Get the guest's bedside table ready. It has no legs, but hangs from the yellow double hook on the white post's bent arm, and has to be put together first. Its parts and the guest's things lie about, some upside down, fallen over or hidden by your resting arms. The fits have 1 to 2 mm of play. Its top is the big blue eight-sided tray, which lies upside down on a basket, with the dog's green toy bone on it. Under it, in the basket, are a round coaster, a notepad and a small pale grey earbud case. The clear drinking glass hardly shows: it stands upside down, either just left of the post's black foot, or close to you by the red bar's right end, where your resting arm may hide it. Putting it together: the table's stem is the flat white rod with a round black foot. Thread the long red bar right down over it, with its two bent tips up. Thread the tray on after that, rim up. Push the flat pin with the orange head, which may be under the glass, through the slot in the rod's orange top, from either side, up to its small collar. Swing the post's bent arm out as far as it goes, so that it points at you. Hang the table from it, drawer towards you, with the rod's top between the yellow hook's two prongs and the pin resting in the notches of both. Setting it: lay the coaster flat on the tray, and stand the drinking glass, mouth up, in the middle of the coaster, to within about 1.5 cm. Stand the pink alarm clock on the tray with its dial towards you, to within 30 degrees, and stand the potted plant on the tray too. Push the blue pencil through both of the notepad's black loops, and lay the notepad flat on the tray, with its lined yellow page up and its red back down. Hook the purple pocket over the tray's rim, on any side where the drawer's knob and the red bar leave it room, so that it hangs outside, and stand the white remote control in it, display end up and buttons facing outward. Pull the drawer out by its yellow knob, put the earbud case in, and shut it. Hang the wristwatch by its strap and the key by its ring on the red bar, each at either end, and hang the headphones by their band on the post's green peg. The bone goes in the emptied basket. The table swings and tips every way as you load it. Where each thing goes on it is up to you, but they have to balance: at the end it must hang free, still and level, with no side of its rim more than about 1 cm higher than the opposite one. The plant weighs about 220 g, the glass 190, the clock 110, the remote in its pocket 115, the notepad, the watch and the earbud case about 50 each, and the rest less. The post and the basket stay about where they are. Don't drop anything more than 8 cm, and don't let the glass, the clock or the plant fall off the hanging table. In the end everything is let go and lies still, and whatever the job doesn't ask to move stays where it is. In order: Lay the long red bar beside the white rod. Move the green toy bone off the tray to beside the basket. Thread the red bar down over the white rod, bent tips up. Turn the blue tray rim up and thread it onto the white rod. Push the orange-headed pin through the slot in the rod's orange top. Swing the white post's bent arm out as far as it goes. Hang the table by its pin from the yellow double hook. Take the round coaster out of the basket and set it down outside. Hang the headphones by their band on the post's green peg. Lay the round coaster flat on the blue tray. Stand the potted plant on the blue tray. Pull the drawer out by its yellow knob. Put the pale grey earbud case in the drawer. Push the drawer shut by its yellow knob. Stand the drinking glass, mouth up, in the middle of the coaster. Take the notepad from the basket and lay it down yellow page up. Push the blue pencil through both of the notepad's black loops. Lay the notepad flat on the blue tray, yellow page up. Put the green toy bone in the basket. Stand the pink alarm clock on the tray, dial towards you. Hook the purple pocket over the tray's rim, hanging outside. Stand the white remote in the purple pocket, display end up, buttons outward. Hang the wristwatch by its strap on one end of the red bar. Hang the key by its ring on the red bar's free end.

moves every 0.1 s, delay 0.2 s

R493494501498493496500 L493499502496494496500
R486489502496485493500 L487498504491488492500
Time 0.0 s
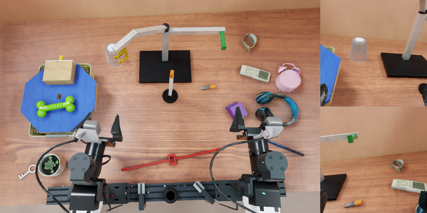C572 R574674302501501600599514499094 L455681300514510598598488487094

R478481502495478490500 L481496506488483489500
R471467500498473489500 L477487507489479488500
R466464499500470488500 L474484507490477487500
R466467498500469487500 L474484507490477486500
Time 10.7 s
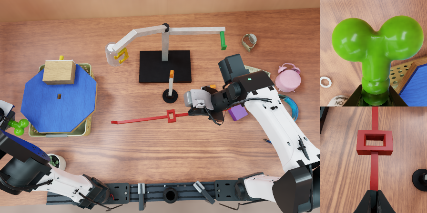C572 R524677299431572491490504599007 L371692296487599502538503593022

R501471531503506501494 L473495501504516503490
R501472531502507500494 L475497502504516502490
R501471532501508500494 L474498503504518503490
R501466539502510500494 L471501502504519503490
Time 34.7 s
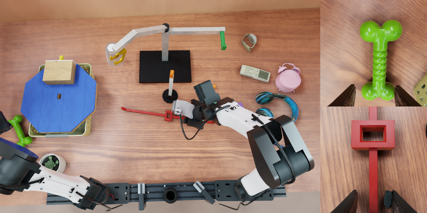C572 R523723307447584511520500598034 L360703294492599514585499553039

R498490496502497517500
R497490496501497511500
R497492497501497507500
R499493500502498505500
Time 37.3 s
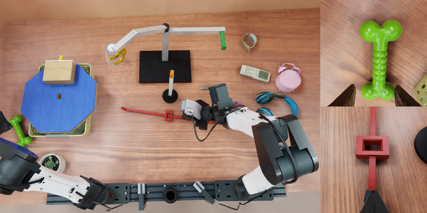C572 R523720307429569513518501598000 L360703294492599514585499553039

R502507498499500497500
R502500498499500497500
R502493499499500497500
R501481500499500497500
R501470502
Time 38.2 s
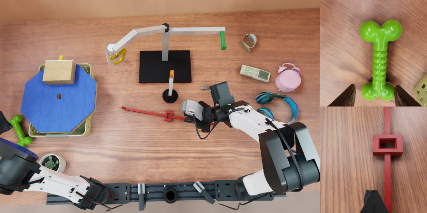C572 R524711303432573504517511598000 L360703294492599514585499553039

R501419525510496502500
R501418523510495502500
R500418524510495501500
R499420526509495501500
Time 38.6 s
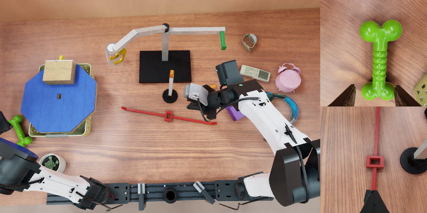C572 R526691309432573504515509598000 L360703294492599514585499553039

R498431532507496498500
R498442537505496495500
R498464534505500495500
R499482529506503496500
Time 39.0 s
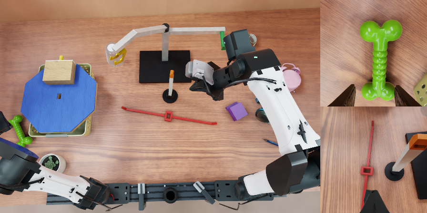C572 R525667317433574503511506599000 L360703294492599514585499553039

R501493519504504496500
R501496514502505497500
R501497512501505499500
R500497511502505500500
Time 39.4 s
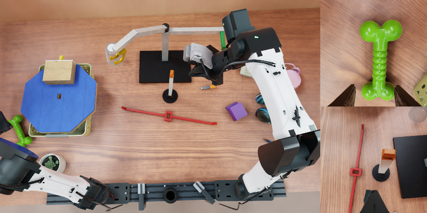C572 R525663325435576505512503599000 L360703294492599514585499553039

R500500510502505500500
R501503507501505501500
R502505503499504500500
R502502500498503500500
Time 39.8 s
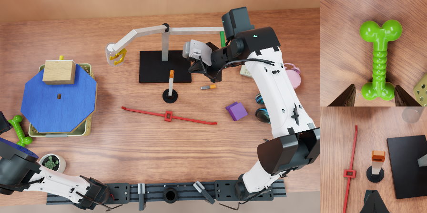C572 R524663329435575509514500599000 L360703294492599514585499553039

R502498500
R502497500
R502497500
R502498500
R501497500
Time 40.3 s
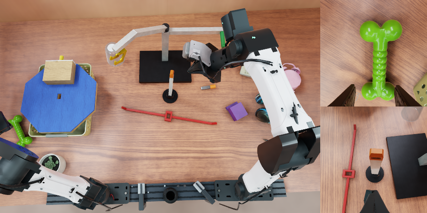C572 R524664329435575509515501599000 L360703294492599514585499553039

R501498499
R501498499
R501498499
R500497500
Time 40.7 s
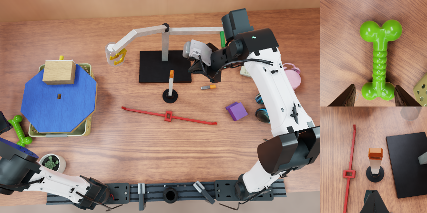C572 R525665329435575509517503599000 L360703294492599514585499553039

R500497500
R500497500
R500497500
R500497500
R500497500
R500498500
hold
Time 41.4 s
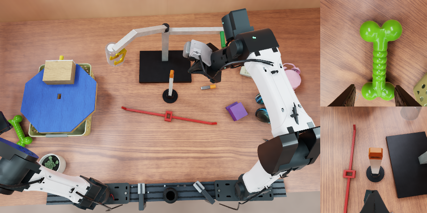C572 R525664329435575509517502599000 L360703294492599514585499553039

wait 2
R497509489501501501500
R495519479501502502500
R495519476
R494524475497501502500
R493532476497500502500
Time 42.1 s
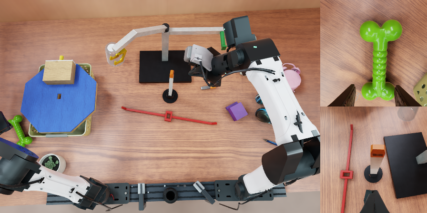C572 R525667325434574514519498598000 L360703294492599514585499553039

R493540470496500502500
R494541469495500502540
R495540469495500502540
R495540470496500502523
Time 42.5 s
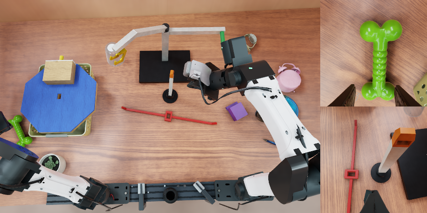C572 R524676320433572517520496598009 L360703294492599514585499553039

R496541472496500502500
R496541473495500502500
R497538477495499501500
R497531480495499501500
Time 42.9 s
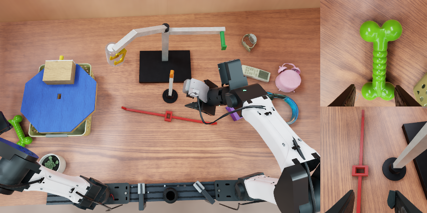C572 R524690311431570518522496597040 L360703294492599514585499553039

R497526486496499501500
R496523489496499501500
R496521491496498500500
R496521491495498500500
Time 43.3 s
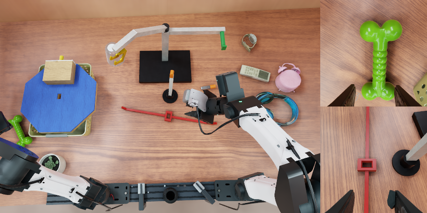C572 R524698308431570519523496597040 L360703294492599514585499553039

R496521491495498500500
R497522491494498500500
R497521491494498500500
R496521491494498500500
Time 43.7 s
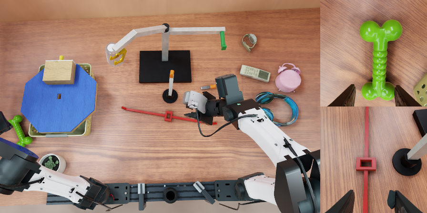C572 R524701308431570519523496597040 L360703294492599514585499553039

R496520491494498500500
R496517490494498500500
R497515490495498500500
R496513491495498500500
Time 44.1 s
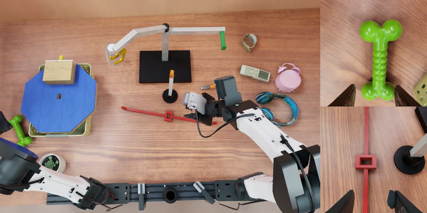C572 R524703308431570519523496597040 L360703294492599514585499553039

R496512491495498500500
R496511491495498500500
R496511491495498500500
R497509493495498500500
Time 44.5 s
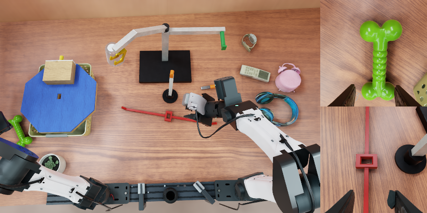C572 R524704308431570518522496597040 L360703294492599514585499553039

R498505495497499500500
R498502497
R499500498
hold
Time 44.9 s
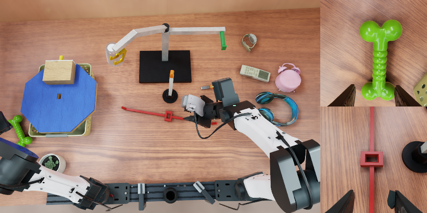C572 R524706306431571515521499598040 L360703294492599514585499553039

hold
hold
R500512499
R500522499
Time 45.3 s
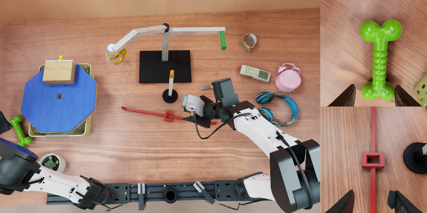C572 R523706306431571515521500598040 L360703294492599514585499553039

R500521499
R500520499
R499516502
R500517500
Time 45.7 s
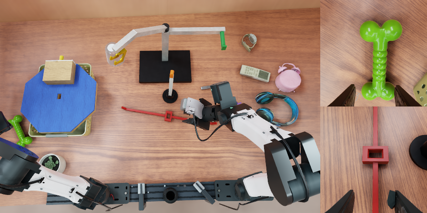C572 R523713306431571514521500598040 L360703294492599514585499553039

R500514499
R500511500
R500509502
R500509501
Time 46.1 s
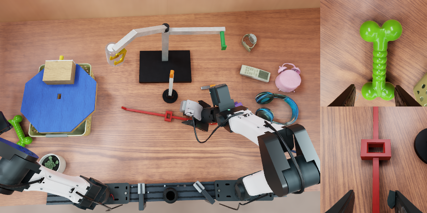C572 R523717305431571514521501598040 L360703294492599514585499553039

R500509501
R500509501
R500508501500499500500
R500505501
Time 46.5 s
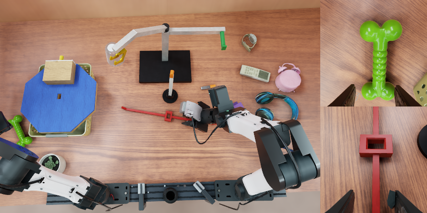C572 R523720305431571514521501598040 L360703294492599514585499553039

R499502502
R499499504
R499499504
R500499504
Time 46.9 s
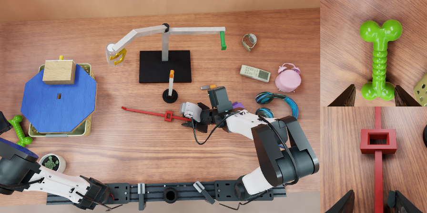C572 R523722305431571513521503598040 L360703294492599514585499553039

R500498504
R499498504
R500498504
R500499503
R500499503
R500499503
R500499502
R499498502
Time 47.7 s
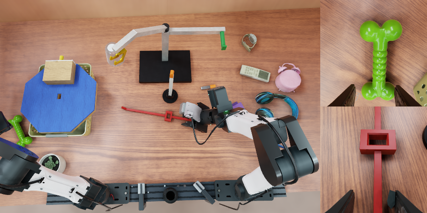C572 R523722305431571513520502598040 L360703294492599514585499553039

R499498502
R500498502
R500498502
R499498502
R499498502
R500498502
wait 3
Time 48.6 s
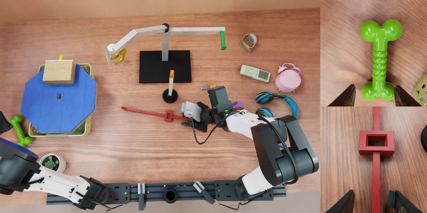C572 R523722306431571513520501598040 L360703293492599514585499553039

R500500500500500500460
R500500500500500500460
R500500500500500500485
R500500500500500500494
R500493500500500500494
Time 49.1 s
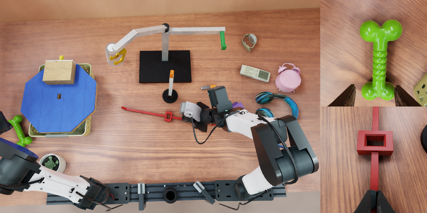C572 R523722306431571513520501598007 L360703293492599514585499553039

R500486500500500500494
R500475501
R499466503503500501494
R500451509504499501494
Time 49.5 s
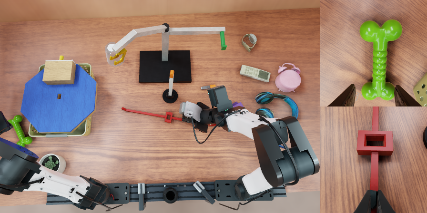C572 R523720304431572511520504598007 L360703293492599514585499553039

R502441511504498501494
R502432517506497502494
R504429520507497502494
R504430519506496502494
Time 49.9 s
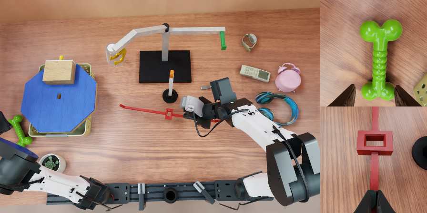C572 R524706305432573509519506598007 L360703293492599514585499553039

R505430518506495502494
R504431520506495501494
R503433522506495500494
R501443529504496497494
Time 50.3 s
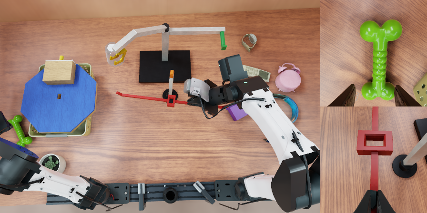C572 R525679312432572508516504599007 L360703293492599514585499553039

R500453534502497494494
R500473533502500494494
R502491528502502495494
R504503519500504496494
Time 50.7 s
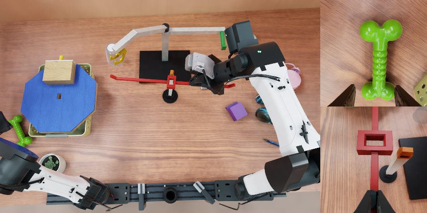C572 R524660322433574508512500599007 L360703293492599514585499553039

R504506511498503497494
R504508509498504498494
R504508510498505498494
R504510511498506499494
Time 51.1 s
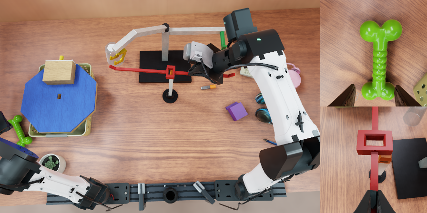C572 R524660325434575509513499599007 L360703293492599514585499553039

R504510510498505499494
R504513507497505499494
R505516506497505499494
R505518505496505499494
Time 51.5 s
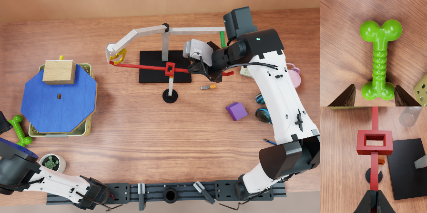C572 R524659327434574512515497599007 L360703293492599514585499553039

R506517501495504499494
R506514500495503499494
R505512500496503499494
R505512500496503499494
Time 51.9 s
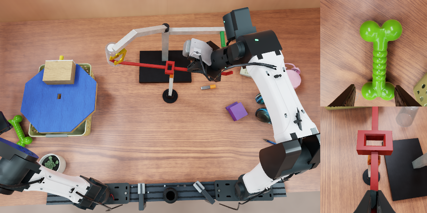C572 R524661329434573514517497599007 L360703293492599514585499553039

R504512499496503499494
R504511499496503499494
R504508500497502499494
R503504501
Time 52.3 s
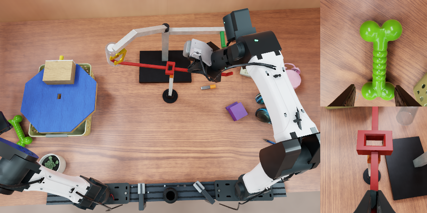C572 R524663329434574513518499598007 L360703293492599514585499553039

R502503500
R501503500
R501502500
hold
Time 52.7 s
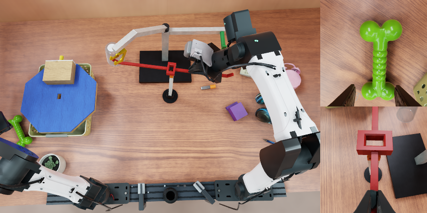C572 R525664329434574513519500598007 L360703293492599514585499553039

hold
R500502500498500497494
R500503499496500494494
R499503500497499495494
R498499504
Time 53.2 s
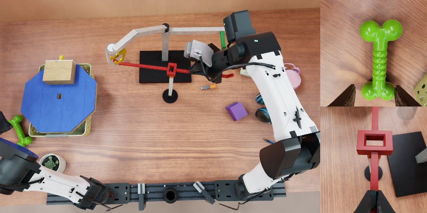C572 R526665328437577510520503598007 L360703293492599514585499553039

R498498503502499500494
R497499502
R497501502503499501494
R497503500
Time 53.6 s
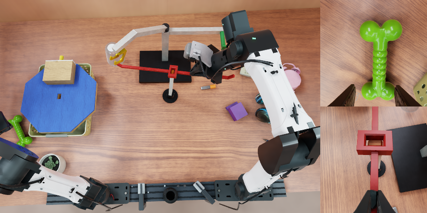C572 R526666329438578510520504598007 L360703293492599514585499553039

R497505497501499502494
R497503497
R497502496501498503494
R496499497502498503494
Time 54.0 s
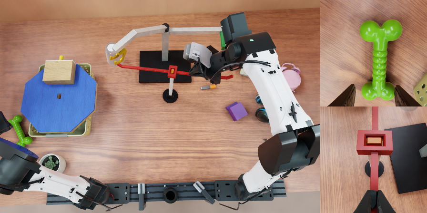C572 R526670329438578510520504598007 L360703293492599514585499553039

R497497497502498503494
R497497497503498504494
R497498497503498504494
R498497497503499504494
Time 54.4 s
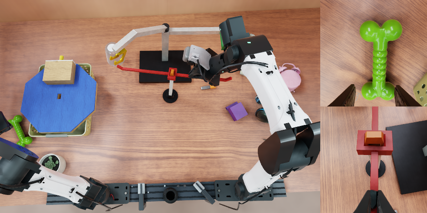C572 R526673329437577509520505598007 L360703293492599514585499553039

R498491497503499504494
R498488497504499503494
R497486498504499503494
R497486497504499503494
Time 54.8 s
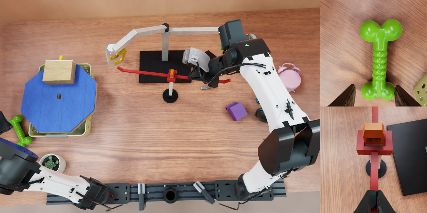C572 R526676329437577509520505598007 L360703293492599514585499553039

R497486498504499503494
R498488498503499503494
R498492499
R498497499
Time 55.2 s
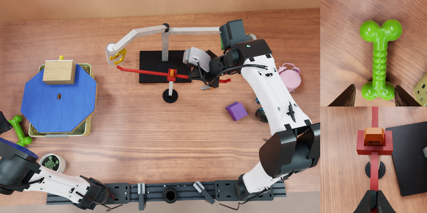C572 R526673329435576511520503598007 L360703293492599514585499553039

R498499500
hold
hold
hold
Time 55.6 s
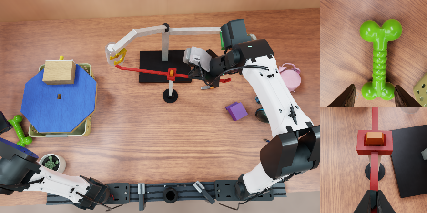C572 R525672329435575511520503598007 L360703293492599514585499553039

R500515500
R500530500
R501529497
R502533496497500498494
R501537499
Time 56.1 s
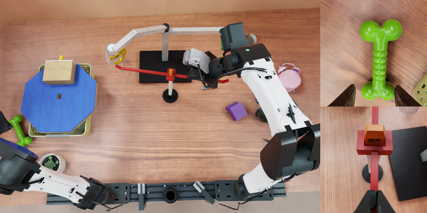C572 R525678329434574512519502598007 L360703293492599514585499553039

R502536497497500498494
R502540497496500498494
R501545499497500498494
R502544497496500498494
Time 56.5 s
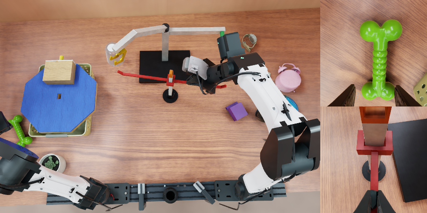C572 R525686329433573514519499598007 L360703293492599514585499553039

R502548496494500498494
R502545497495500498494
R502544497495500497494
R503535496494500497494
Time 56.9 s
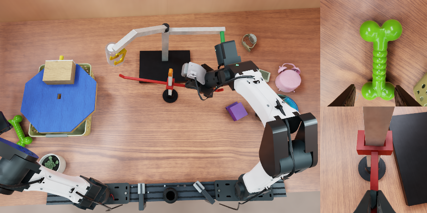C572 R525696330433572514519498598007 L360703293492599514585499553039

R503531496495500497494
R502530497496500498493
R502531496496500498494
R503527495495500497494
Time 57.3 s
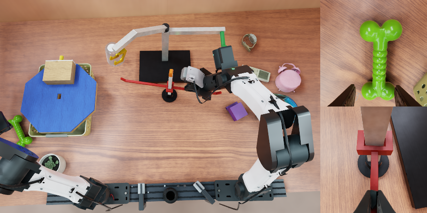C572 R525702330433573514519499598007 L360703293492599514585499553039

R503524495495500497494
R502523496496500497494
R502526496496500497494
R503527495495500497493
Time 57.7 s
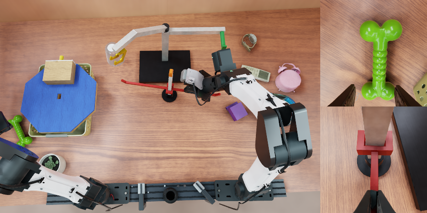C572 R525705330433573513519499598007 L360703293492599514585499553039

R503526495495500497494
R503523495496500497494
R502520496496500497494
R502518496496500497494
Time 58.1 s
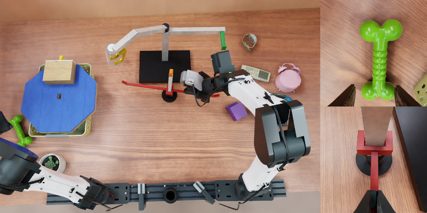C572 R525709329433573513519500598007 L360703293492599514585499553039

R502517496496500497493
R502516496496500497493
R502516496496500497493
R502514497497500498494
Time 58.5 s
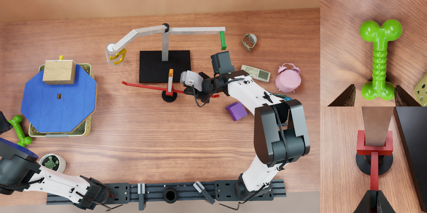C572 R525709329433573513519500598007 L360703293492599514585499553039

R503509498
R502506498
R501503498
R501503499
